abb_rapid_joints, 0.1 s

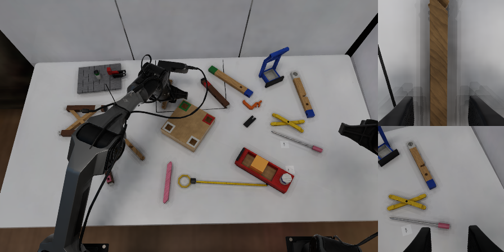R joints -17 49 -54 -1 54 2, 239 -378 318, 66 -22 -72, -31 -95 1, 28. L joints -24 143 -119 6 54 -15, 509 87 19, 25 -6 -96, -22 -98 1, 41. Camera 1 4 861, 43 1 -90, -3 -100 -2
T_ROB_R: MoveAbsJ [-16.9,48.6,-54.3,-0.6,53.8,1.6], vmax, fine, tool0;
T_ROB_R: g_MoveTo 27.9;
T_ROB_L: MoveAbsJ [-24.5,143.0,-118.8,6.1,53.7,-15.1], vmax, fine, tool0;
T_ROB_L: g_MoveTo 41.3;

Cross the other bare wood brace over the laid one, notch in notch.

T_ROB_R: g_MoveTo 28.3;
T_ROB_L: MoveAbsJ [-24.6,143.5,-119.1,7.1,53.7,-15.2], vmax, fine, tool0;
T_ROB_L: g_MoveTo 42.4;
